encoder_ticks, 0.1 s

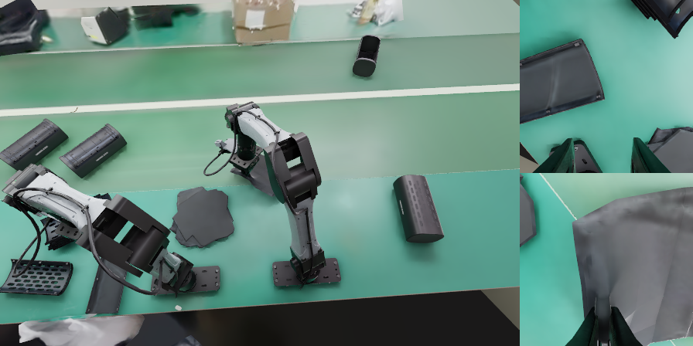R joints 24 115 94 -74 -7 -30, 321 -14 84, -13 7 -99, 80 -58 -15, 9. L joints 60 83 75 -81 0 -9, 118 389 161, 0 0 -100, 94 -35 0, 37. Camera -155 -34 854, 52 -3 -85, -6 -100 0
2322,3360,3116,1207,1970,1705,9,2735,2998,2899,1121,2048,1944,37

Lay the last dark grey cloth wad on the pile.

2393,3351,3153,1191,1939,1906,0,2735,2998,2899,1121,2048,1944,38
